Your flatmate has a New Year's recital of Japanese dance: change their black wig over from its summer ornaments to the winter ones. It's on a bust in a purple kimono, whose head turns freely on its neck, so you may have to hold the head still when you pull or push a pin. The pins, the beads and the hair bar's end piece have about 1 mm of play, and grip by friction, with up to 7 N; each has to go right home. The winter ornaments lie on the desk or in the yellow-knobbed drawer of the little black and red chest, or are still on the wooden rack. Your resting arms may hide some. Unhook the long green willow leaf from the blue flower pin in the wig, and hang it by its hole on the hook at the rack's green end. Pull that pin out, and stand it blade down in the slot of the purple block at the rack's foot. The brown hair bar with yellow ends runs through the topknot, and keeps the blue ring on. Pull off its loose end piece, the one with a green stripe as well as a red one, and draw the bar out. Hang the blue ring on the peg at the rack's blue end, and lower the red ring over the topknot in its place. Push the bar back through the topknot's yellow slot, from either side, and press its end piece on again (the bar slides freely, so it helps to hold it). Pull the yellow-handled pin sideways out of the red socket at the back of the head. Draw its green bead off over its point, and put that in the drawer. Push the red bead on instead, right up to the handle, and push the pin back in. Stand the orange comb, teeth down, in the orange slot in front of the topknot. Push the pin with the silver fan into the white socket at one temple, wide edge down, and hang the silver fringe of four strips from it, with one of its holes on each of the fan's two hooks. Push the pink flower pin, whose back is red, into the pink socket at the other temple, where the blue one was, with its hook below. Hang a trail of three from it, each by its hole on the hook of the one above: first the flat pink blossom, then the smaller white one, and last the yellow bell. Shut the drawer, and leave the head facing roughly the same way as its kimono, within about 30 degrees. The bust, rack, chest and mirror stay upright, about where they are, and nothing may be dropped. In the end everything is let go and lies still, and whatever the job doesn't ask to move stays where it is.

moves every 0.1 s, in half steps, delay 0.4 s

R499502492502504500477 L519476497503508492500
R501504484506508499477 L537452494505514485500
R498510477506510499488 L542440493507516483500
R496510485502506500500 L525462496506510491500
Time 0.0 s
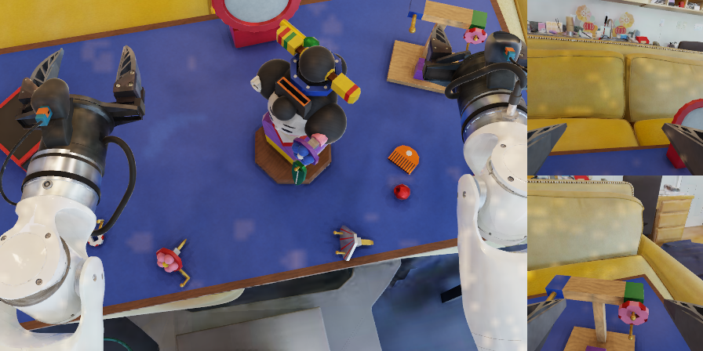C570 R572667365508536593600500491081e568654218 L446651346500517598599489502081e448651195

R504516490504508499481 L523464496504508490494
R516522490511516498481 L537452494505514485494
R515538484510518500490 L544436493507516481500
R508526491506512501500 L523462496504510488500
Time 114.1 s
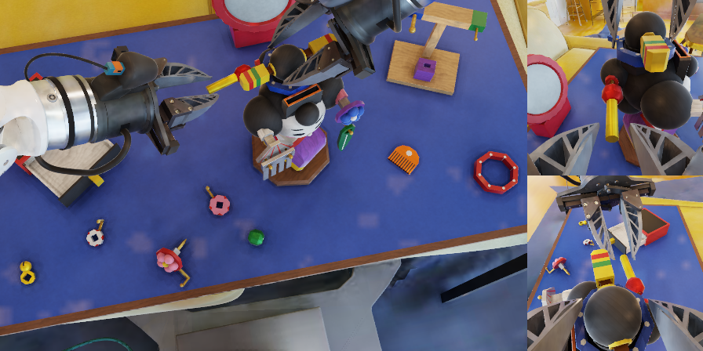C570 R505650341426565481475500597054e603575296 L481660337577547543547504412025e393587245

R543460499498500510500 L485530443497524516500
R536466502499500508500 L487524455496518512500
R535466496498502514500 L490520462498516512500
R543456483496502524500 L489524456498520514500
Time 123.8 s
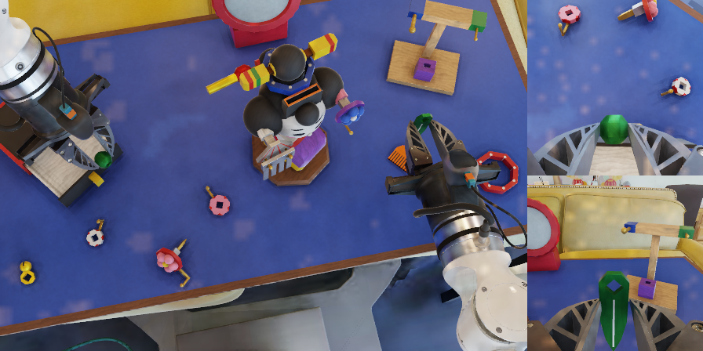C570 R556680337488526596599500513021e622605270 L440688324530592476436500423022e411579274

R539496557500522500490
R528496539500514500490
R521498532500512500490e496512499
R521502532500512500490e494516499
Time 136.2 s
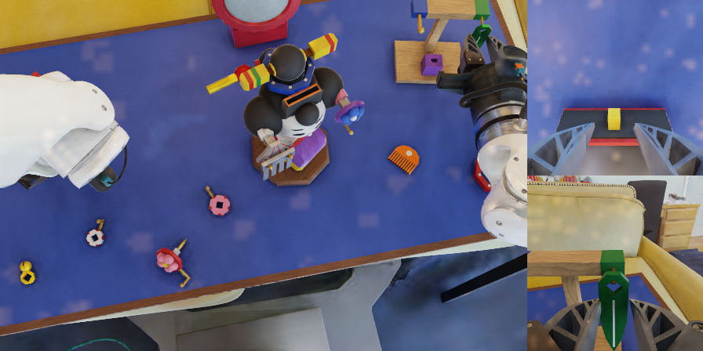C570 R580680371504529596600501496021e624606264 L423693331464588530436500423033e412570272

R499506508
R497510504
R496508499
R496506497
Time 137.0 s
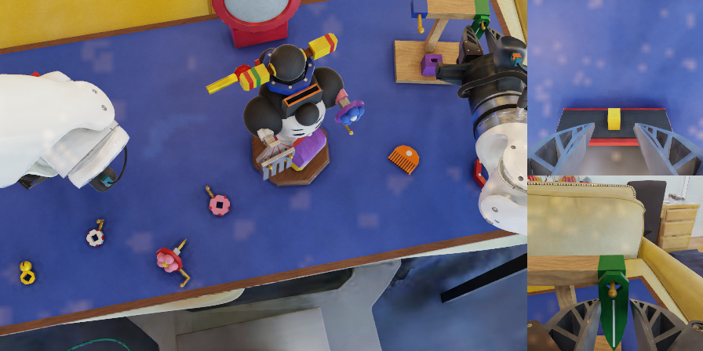C570 R580681375504528596600501496021e623608265 L423693331464588530436500423033e411569272

R498504498
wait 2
R500502500500500500514 L525482498498492486500
R500502500500500500510 L549464498498482473500
R500502500500500500508 L536470506501488482500
R498498500 L538474502499488482500
L552466494496480473500
L536472506501488482500
R500496490 L536472504499488482500
R500492478 L551466496497482471500
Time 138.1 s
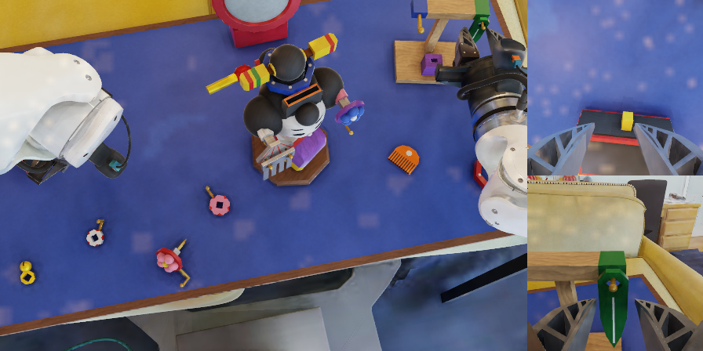C570 R580681375504529596600501496030e623608265 L430688330474593526444507417033e408568268

R495490459 L558454506499478467505
R486486447500496500500 L557456501499478469505e489492480
R487492465 L534472504501488484500e497490491
R479492466504492501500 L524478504500492488500
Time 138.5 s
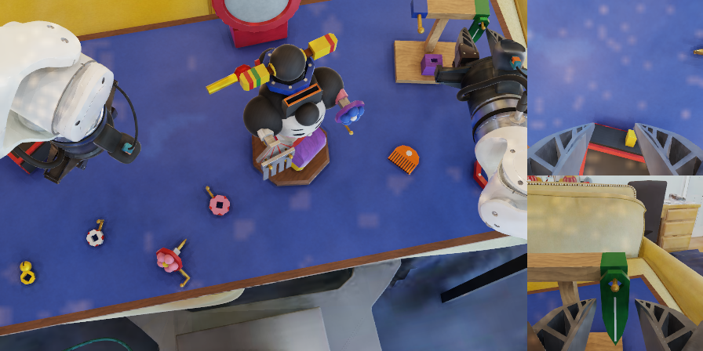C570 R580680373504528596600501496030e623607265 L439682329487597521456514411033e406568264

R463486453508488501500 L535476498497486481500
R459494443506486501500 L538472502500484478500
R457490444506484501500 L538472502500486478500
R459490443506484501500 L539472498497486479500
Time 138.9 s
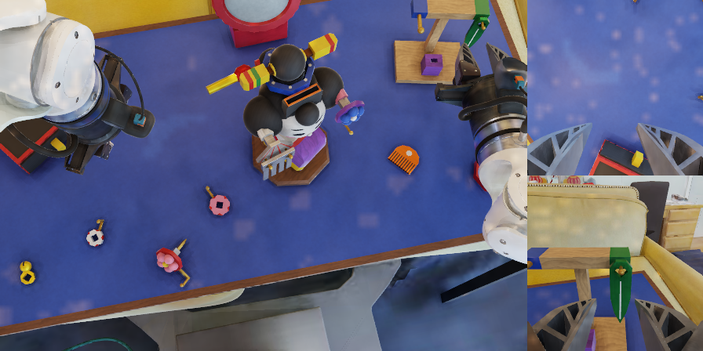C570 R577678365501527596600501499030e625604262 L449675329502598520471519406037e403567260

R459488444506486503500 L538472500499486480500
R459490444506486503506 L540472501499486480500
R459488444506484501506 L541472499497484479500
R460490445506486501500 L538472500499484480500
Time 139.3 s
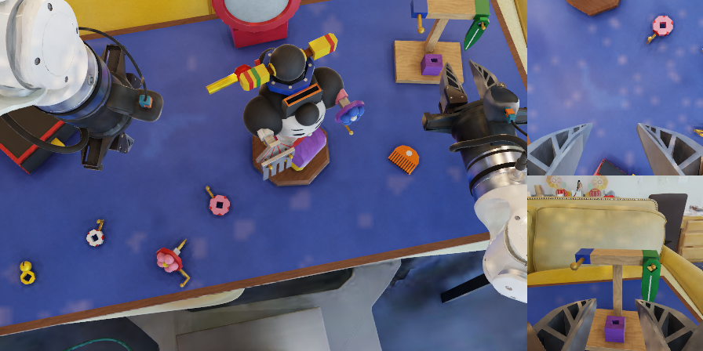C570 R568675354490521597600501510030e626603259 L457669329515597519484521403037e401568257

R460488445506486503500 L538474500500486478505
R457490444506484503500 L541472499498486477505
R460490447506486501500 L539472498497486479500e496500489
R456488450508484501506 L538472500499486480500e496500489
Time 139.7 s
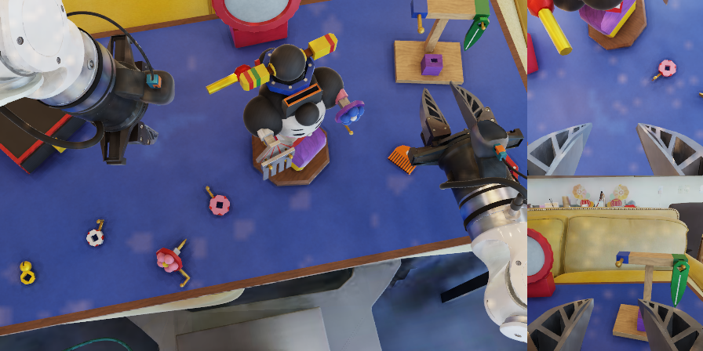C570 R559672343479516597598502521035e627602257 L465663329528594520499521402037e399570255

R447486453508482503506 L538474502499484480500
R450488457506484503500 L538474502499484480500
R443488476508484501509e495522491 L540476505497486479500
R434488493508484501508e492530497 L543478509497486479500
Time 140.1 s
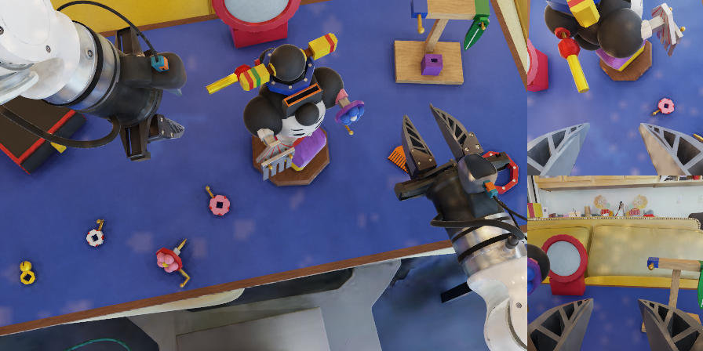C570 R550669332468510594595502532037e627603256 L474657328541589522513518403042e398572252

R437484504508486503505 L540478513499486480500
R465490502506492501500 L546480518498484477508
R491494505 L549480524498484477508
L545484522499488482500
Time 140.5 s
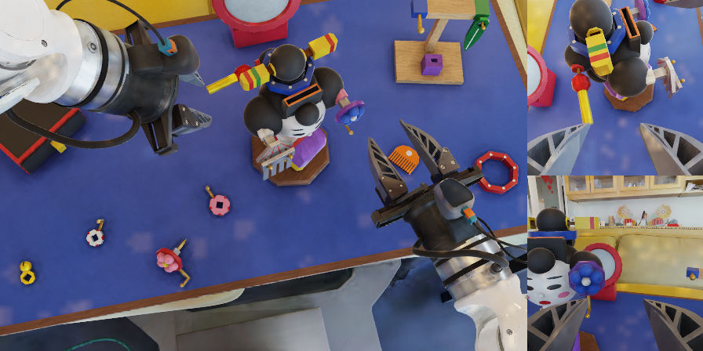C570 R538666325456504590590501544046e627606255 L483651329551582526527514405042e396573250

L522492512500494490500
L518496511499494492505
L522494516500492490505
L522494514499494492500
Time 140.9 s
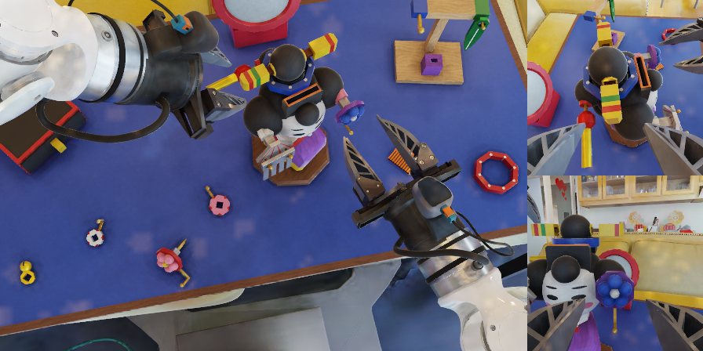C570 R532665325451502587587500549049e625609256 L492647333560573532539507408049e397576252

L518496511499494494500
L514496511499496494500
L513496508499498494500
L513496508501496494500
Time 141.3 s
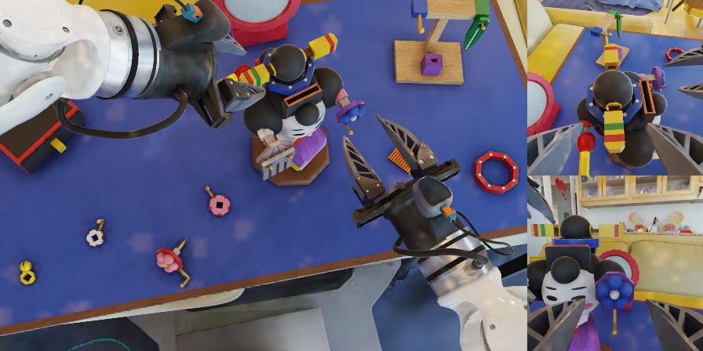C570 R532665325451501587587500549049e625609256 L496645336564569534544504410053e397577254

L513498508501496494500
L513498504499498496500
L507500505e505492507
L503500505
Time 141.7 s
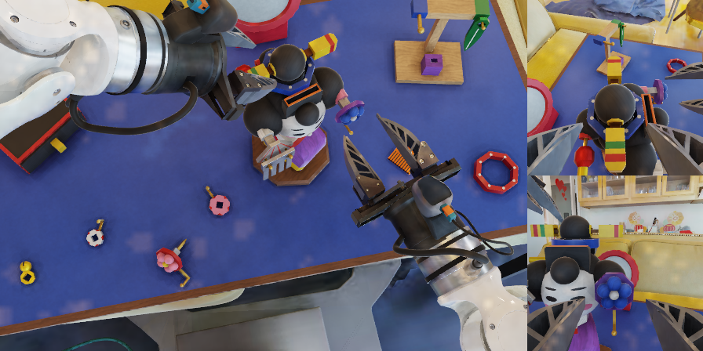C570 R532665325451501587587500549049e625609256 L499644338566566536547501412053e398577255

hold
hold
hold
L509512506
